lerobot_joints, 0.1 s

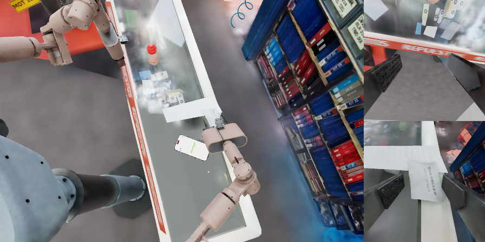R joints -39 87 63 -35 67 62 -72, 634 -52 18, 25 68 -69, 94 -34 0, 68. L joints -130 -74 123 -108 -43 130 -41, 438 390 114, 0 1 -100, -14 -99 -1, 82. Camera 373 -194 993, 14 21 -97, 83 -55 0
{"right_j1.pos": -39.3, "right_j2.pos": 86.5, "right_j3.pos": 62.9, "right_j4.pos": -35.4, "right_j5.pos": 66.6, "right_j6.pos": 61.7, "right_j7.pos": -72.0, "right_grip.pos": 83, "left_j1.pos": -130.2, "left_j2.pos": -74.4, "left_j3.pos": 122.8, "left_j4.pos": -108.5, "left_j5.pos": -42.7, "left_j6.pos": 130.4, "left_j7.pos": -41.0, "left_grip.pos": 100}

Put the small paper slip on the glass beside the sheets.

{"right_j1.pos": -39.3, "right_j2.pos": 86.5, "right_j3.pos": 62.9, "right_j4.pos": -35.4, "right_j5.pos": 66.6, "right_j6.pos": 61.7, "right_j7.pos": -72.0, "right_grip.pos": 71, "left_j1.pos": -130.4, "left_j2.pos": -74.6, "left_j3.pos": 122.9, "left_j4.pos": -108.4, "left_j5.pos": -42.6, "left_j6.pos": 130.3, "left_j7.pos": -41.0, "left_grip.pos": 99}
